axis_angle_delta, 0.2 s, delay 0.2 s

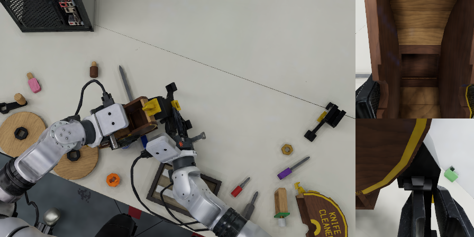R 358 77 108, 82 57 -7, 50 -65 57, 8. L 306 155 106, 60 -50 -62, -72 -67 -16, 62. Camera 105 -38 942, 28 11 -95, 37 -93 0

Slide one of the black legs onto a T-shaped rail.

right position: -1.3 -1.3 0.2; rotation: 0.37 -0.39 -0.84 2.9; gripper: 2.1
left position: -0.6 -0.9 0.0; rotation: -0.43 0.25 -0.87 2.9; gripper: 2.2
